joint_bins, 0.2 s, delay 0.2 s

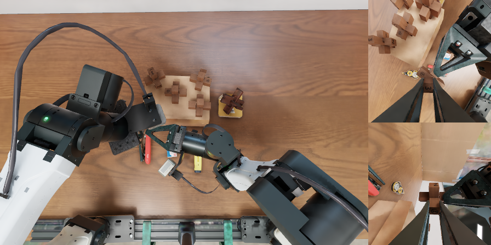R joints 41 111 29 81 -34 -96, 257 94 159, 26 96 -1, -10 4 99, 17. L joints -22 80 68 -61 12 47, 265 121 188, 21 -27 -94, -92 -38 -10, 18. Camera 145 4 705, 25 1 -97, 0 -100 -1

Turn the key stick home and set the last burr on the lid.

128 128 128 128 128 128 0 130 135 135 119 131 157 0
